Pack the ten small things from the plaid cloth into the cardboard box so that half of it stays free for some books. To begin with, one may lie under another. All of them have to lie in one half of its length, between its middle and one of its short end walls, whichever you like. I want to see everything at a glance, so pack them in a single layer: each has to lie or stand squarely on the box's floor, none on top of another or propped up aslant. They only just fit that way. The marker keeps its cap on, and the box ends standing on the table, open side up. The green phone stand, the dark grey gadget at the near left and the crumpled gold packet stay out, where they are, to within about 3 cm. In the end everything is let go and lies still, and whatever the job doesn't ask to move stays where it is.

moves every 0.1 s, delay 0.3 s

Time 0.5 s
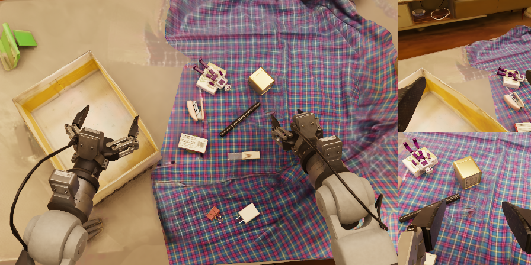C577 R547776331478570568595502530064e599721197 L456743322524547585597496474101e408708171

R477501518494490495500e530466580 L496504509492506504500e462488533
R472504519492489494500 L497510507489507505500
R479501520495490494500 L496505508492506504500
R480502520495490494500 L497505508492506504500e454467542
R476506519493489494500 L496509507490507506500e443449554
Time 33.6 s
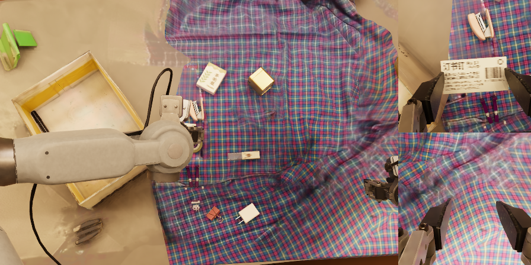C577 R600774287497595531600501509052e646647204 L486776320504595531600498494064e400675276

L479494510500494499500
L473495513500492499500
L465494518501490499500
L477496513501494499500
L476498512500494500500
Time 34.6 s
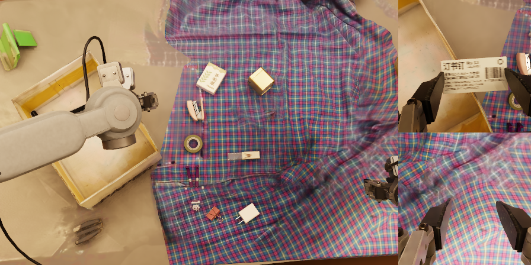C577 R600774287497595531600501509052e646647204 L459770333499595532598494521064e387669264

L464502517500491499500
L476501511500494500500
L475503511501493500500
L472505514501491499500
L463507516500490499500
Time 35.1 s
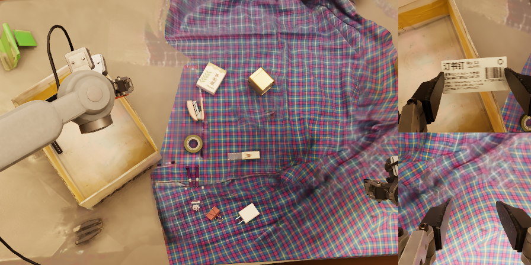C577 R600774287497595531600501509052e646647204 L446771339496595531594493532064e383669260

L475506511500493499500e498506493
L477511509500493500500e500510494
L475518510500492499500
L470521513501490499500
L478514508501493500500
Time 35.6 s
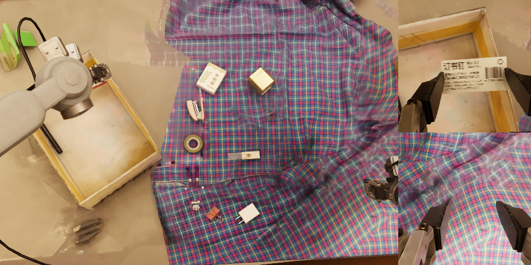C577 R600774287497595531600501509052e646647204 L433775346493595531589491545064e382670258

L487520504500495499500
L489529506500495499500
L485537504500494500500
L489525502500496500500
L493526501
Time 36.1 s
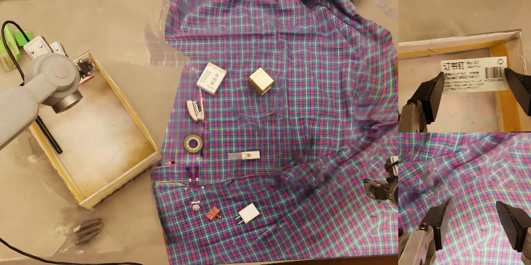C577 R600774287497595531600501509052e646647204 L425784351492595532583489554064e384674258

L497532505
L497531501e511520503
L495526499e509518500
L498525500
L500522499
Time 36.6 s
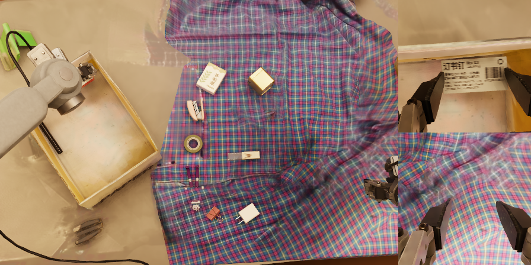C577 R600774287497595531600501509052e646647204 L422799353491594532582489556064e389681261

L498516498
L498511500
L498509500
L499505499500499500514
L499503499500499501510
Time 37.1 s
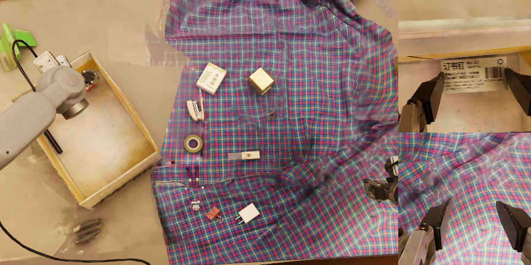C577 R600774287497595531600501509052e646647204 L422806353491595531582489557064e392686261

L500502499500500501506
hold
hold
hold
L500493499
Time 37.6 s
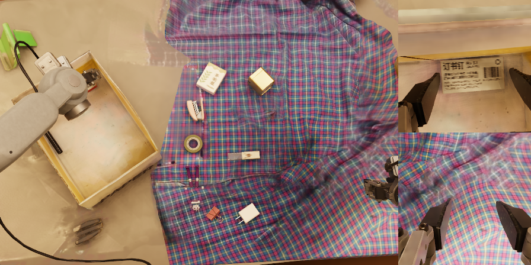C577 R600774287497595531600501509052e646647204 L422807353490594531581490557074e392686261

L500485500
L500470502
L501460503
L502451504
L503446503e486486488
L503443504e487488487
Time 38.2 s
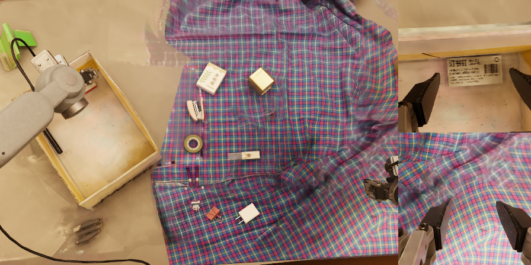C577 R600774287497595531600501509052e646647204 L421798352489595531581491557074e389683259

L504443504
L504466503
L503486505
hold
hold
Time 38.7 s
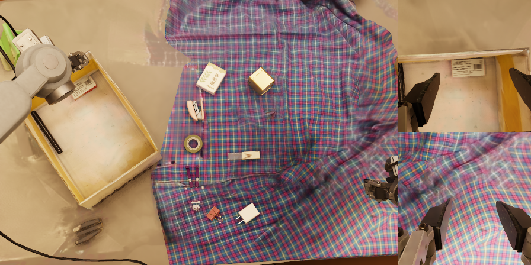C577 R600774287497595531600501509052e646647204 L421774353490594532581490557074e383676255

hold
L510500496499505500462
L518500493499510500462
L528499490500514500473
L532499488500517501492
L523499492500512500500
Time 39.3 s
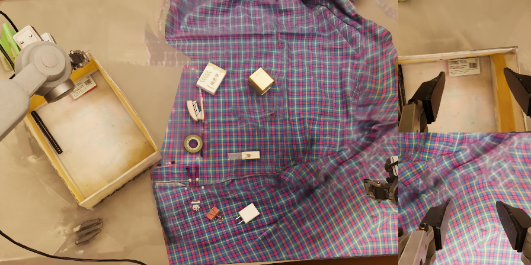C577 R600774287497595531600501509052e646647204 L425774351492595531585490551045e382675255

L523499492500512500500
L528498490500516501500
L523499491500511500500
L523499492500511500500e501504500
L529499490500516501500
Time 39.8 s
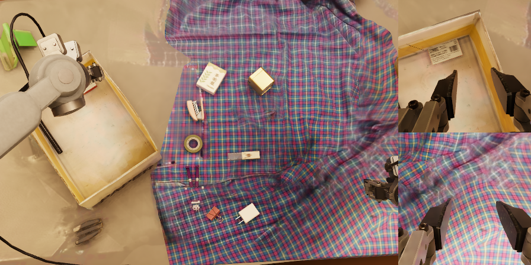C577 R600774287497595531600501509052e646647204 L438774345499595532596492527037e382675255

L525501491500512500500
L525501490500512500500
L529501488500516501500
L524500491500512500500
L524499492500511500500
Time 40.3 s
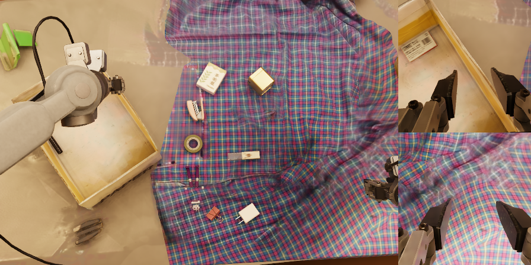C577 R600774287497595531600501509052e646647204 L449774341505595532600493506037e383675256

L529499490500515501500e503491512
L525499491500512500500e503488512
L521499492501512501500
L527500490501516501500
L524501490500512500500
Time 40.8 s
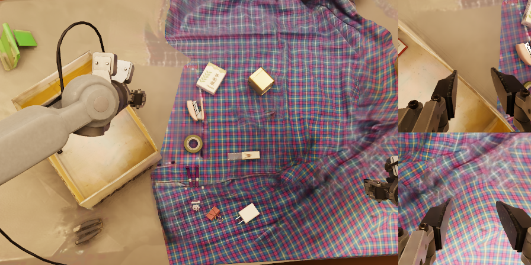C577 R600774287497595531600501509052e646647204 L463774335512595529598493483037e385674259

L523501491500512500500e506487516
L529501489500516501500e509484521
L521499493500512501500
L521501492500512501500
L527502490501515501500
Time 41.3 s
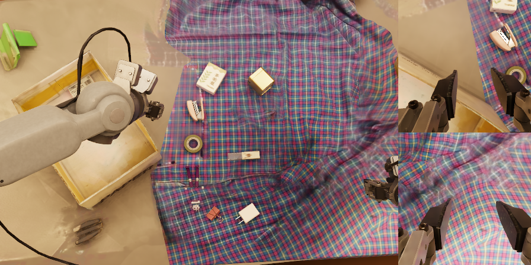C577 R600774287497595531600501509052e646647204 L476774329518595526591494459037e388671265

L523501491500511500500e511485519
L522502491500512500500e513480522
L526502491502516502500
L520502492501511501500
L521503491500512500500
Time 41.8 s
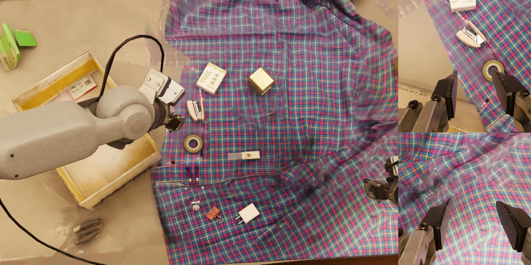C577 R600774287497595531600501509052e646647204 L487775324523595522580495440037e393667273

L527504490501516501500e522484524
L521503492500511501500e521479524
L518504495501512501500
L525507493501515501500
L520505492500511501500e523487518
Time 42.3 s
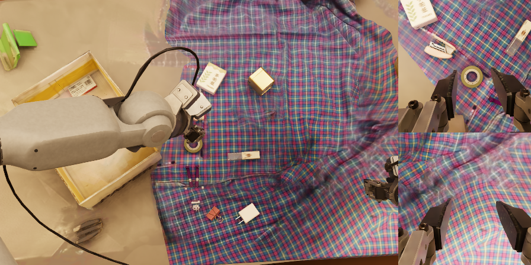C577 R600774287497595531600501509052e646647204 L501777318527595517561497421037e403661283

L519506493501511501500e526483520
L523509493502516501500
L519507493501511500500
L518509495501510500500e528489515
L525514492501516501500e539488519
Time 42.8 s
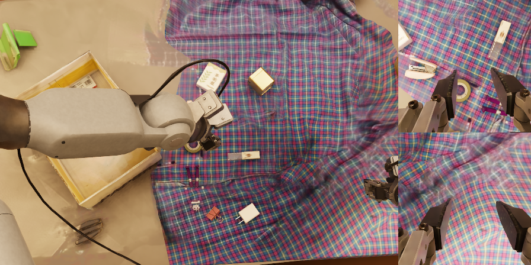C577 R600774287497595531600501509052e646647204 L512780312529595511541498409037e415656291

L517510495501512502500
L513514499501510501500
L516519496501514500500e528503509
L514517494500511500500e525503508
L505518499500505501500
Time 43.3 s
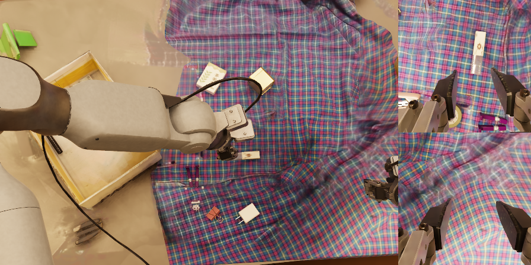C577 R600774287497595531600501509052e646647204 L521785309530595506521499402037e428655297

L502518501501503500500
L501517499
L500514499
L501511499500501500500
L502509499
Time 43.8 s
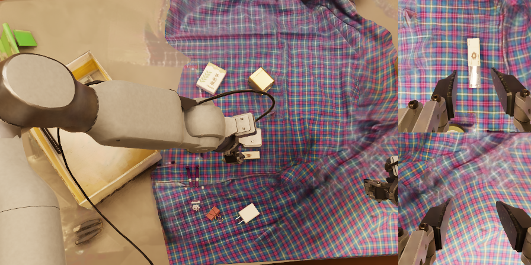C577 R600774287497595531600501509052e646647204 L525794307531595503510500400037e436658298

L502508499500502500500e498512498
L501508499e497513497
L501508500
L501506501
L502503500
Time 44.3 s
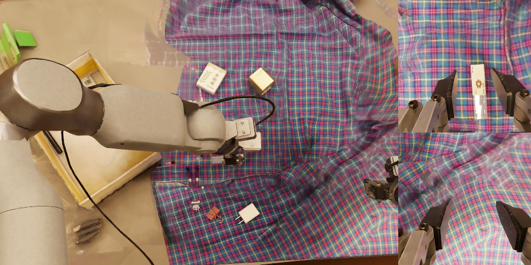C577 R600774287497595531600501509052e646647204 L526799306531595502507500400037e438662298

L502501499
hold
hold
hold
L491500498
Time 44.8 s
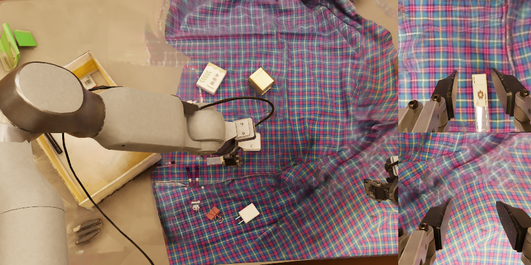C577 R600774287497595531600501509052e646647204 L526800306531595502507500400037e437663298

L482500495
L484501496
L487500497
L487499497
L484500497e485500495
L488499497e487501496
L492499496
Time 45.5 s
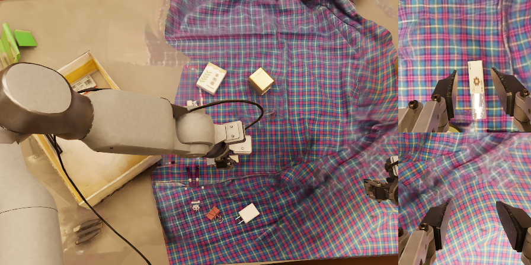C577 R600774287497595531600501509052e646647204 L519800305531595502507500400037e432663297

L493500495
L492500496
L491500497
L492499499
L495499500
